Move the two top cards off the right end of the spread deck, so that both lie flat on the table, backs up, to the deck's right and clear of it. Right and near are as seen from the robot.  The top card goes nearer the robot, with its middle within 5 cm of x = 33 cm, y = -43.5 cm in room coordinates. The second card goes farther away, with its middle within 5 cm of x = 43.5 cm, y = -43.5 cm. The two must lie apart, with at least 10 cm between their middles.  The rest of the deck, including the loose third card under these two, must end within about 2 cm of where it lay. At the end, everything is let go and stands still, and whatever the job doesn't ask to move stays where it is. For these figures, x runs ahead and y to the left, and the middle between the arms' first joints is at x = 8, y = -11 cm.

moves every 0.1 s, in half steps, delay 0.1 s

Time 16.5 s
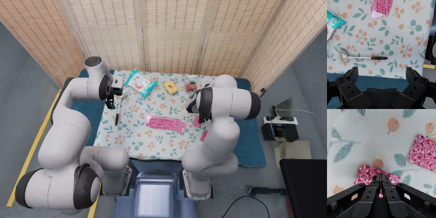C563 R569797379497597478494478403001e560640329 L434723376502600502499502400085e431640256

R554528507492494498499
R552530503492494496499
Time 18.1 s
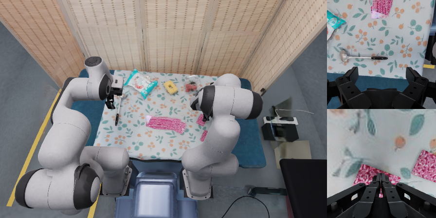C563 R576797382497598478495478403001e563641330 L434723376502600502499502400085e431640256

R504502498
R504502498
R504502498
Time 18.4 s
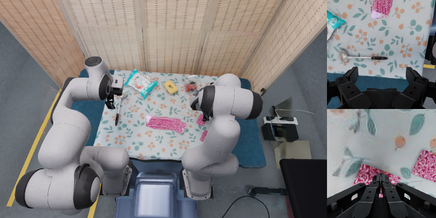C563 R576797382497598478495478403001e563641330 L434723376502600502499502400085e431640256

hold
hold
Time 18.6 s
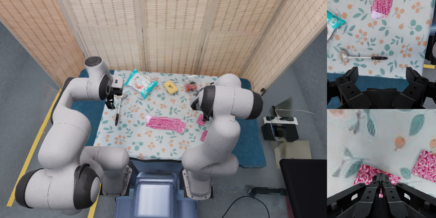C563 R576797381497598478495478403001e563641330 L434723376502600502499502400085e431640256

hold
hold
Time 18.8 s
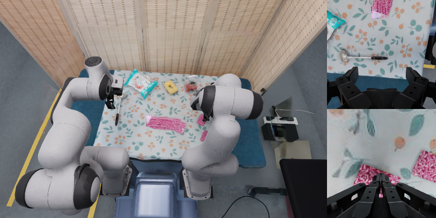C563 R576797381497598478494478403001e563641330 L434723376502600502499502400085e431640256

hold
R500468498500500500540
R500434498500500500540
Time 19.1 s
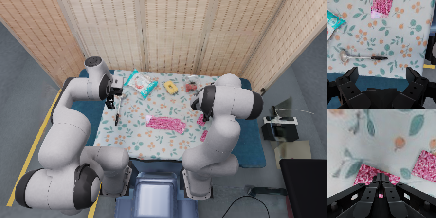C563 R576797381497598478494478403003e563640330 L434723376502600502499502400085e431640256

R500398498500500500540
R500372498500500500540
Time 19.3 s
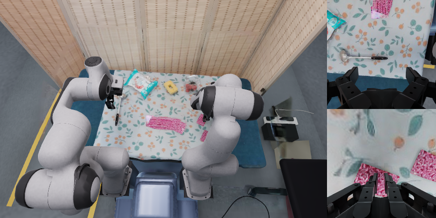C563 R576794382497597478494478403018e563639328 L434723376502600502499502400085e431640256

R502368496500498498540
R504378492500498498540
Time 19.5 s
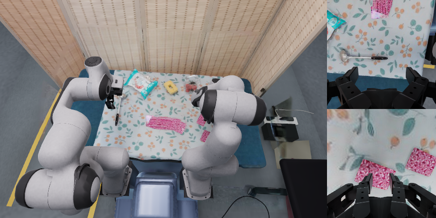C563 R576786383496597478494478403036e562636321 L434723376502600502499502400085e431640256

R505404488500498498540
R505430486498500498535
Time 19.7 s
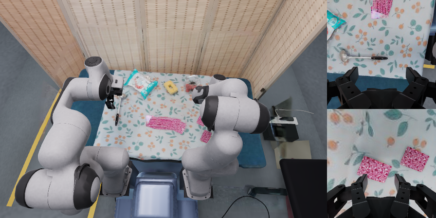C563 R576778383496598479494479402055e561634313 L434723376502600502499502400085e431640256

R505454486498500498525
R503472486498500498516
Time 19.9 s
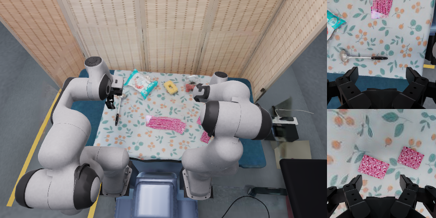C563 R576772383496598479494479402073e561633309 L434723376502600502499502400085e431640256

R503484488498498498507
R503490488
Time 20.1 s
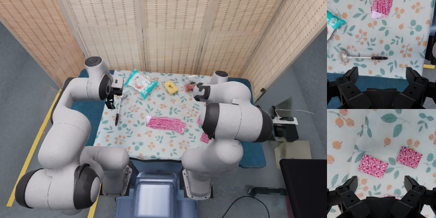C563 R576771383497598479494479402085e560632307 L434723376502600502499502400085e431640256

R503492488
R503492490
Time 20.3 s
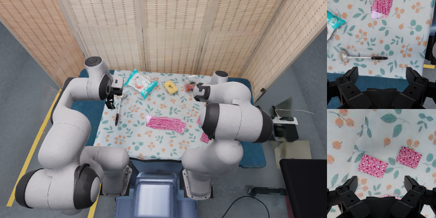C563 R576771383497598479494479402085e560632307 L434723376502600502499502400085e431640256

R503492490
R504492492
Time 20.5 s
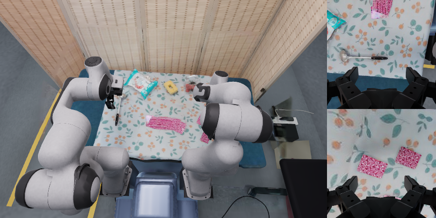C563 R576771382497598479494479402085e560632306 L434723376502600502499502400085e431640256

R502494494
R500496498
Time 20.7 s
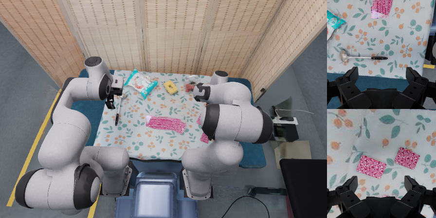C563 R577770382497598478495478403085e560632306 L434723376502600502499502400085e431640256

hold
hold
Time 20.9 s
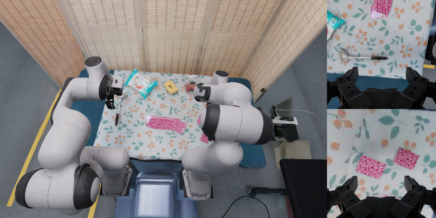C563 R577769381497598478495478403085e560632305 L434723376502600502499502400085e431640256

hold
hold
hold
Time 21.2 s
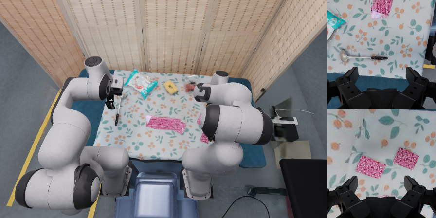C563 R577769381497598478495478403085e560632305 L434723376502600502499502400085e431640256

hold
hold
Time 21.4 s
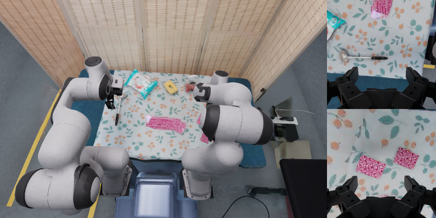C563 R576769381498598478495478403085e560632305 L434723376502600502499502400085e431640256

hold
hold
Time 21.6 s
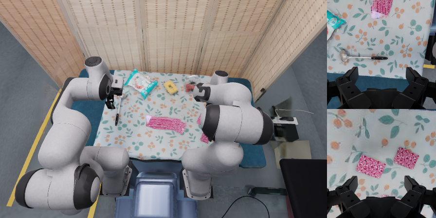C563 R576769381498598478495478403085e560632305 L434723376502600502499502400085e431640256

hold
hold
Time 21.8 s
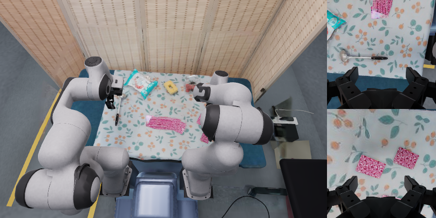C563 R576769381498598478495478403085e560632305 L434723376502600502499502400085e431640256

hold
hold
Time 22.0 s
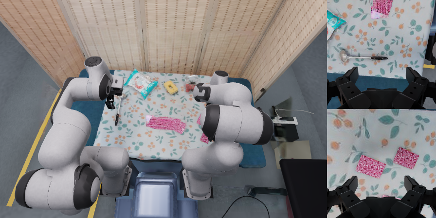C563 R576769381497598478495478403085e560632305 L434723376502600502499502400085e431640256

hold
hold
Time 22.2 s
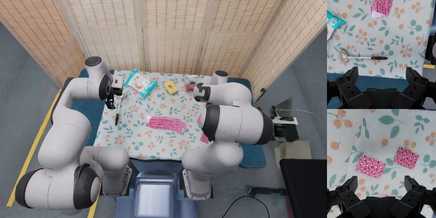C563 R576769381497598478495478403085e560632305 L434723376502600502499502400085e431640256

done
